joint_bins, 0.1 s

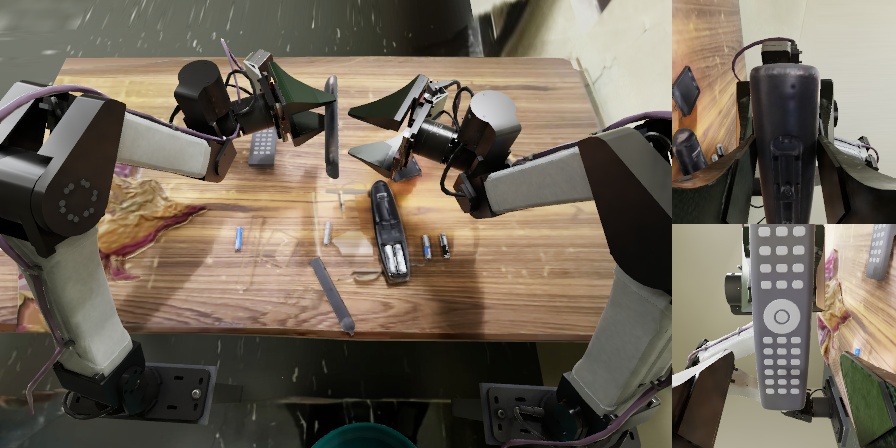R joints 21 118 53 64 -44 91, 389 -3 149, 41 91 -1, -2 0 -100, 86. L joints -13 122 61 60 53 -89, 431 49 152, 41 -91 -1, 0 -1 100, 48. Camera 8 0 594, 44 5 -90, 6 -100 -2

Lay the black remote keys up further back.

128 128 128 128 128 128 254 128 128 128 128 128 128 13
